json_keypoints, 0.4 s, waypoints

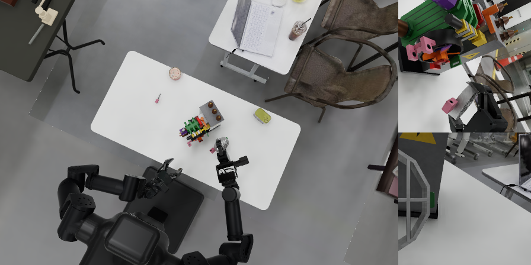R 534 -156 97, 72 49 -50, -22 -52 -83, 92. L 321 11 162, 91 -31 -29, -40 -84 -36, 68. Camera 423 -72 1383, 9 4 -100, 45 -89 0
{"right": {"points": [448.6, -215.1, 156.8, 546.5, -126.9, 143.7, 522.4, -185.0, 51.0]}, "left": {"points": [212.2, 47.6, 196.9, 303.0, -26.4, 145.7, 338.6, 48.0, 177.4]}}

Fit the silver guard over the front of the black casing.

{"right": {"points": [377.1, -159.9, 136.7, 482.1, -92.8, 174.3, 475.6, -102.1, 74.1]}, "left": {"points": [212.2, 47.6, 196.8, 302.9, -26.7, 145.6, 338.7, 48.3, 177.5]}}
